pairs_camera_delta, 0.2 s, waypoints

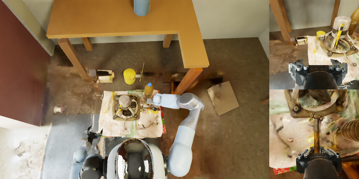R 183 193 1496, -4 38 92, 12 -92 38, 22. L -329 331 1340, 19 -49 85, 97 20 -11, 103. Camera 1503, -1 -39 -92

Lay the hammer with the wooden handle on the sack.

R: position x=+1 y=+29 z=-6 rotation rx=-0.4 ry=+6.6 rz=+16.0 grip=-22
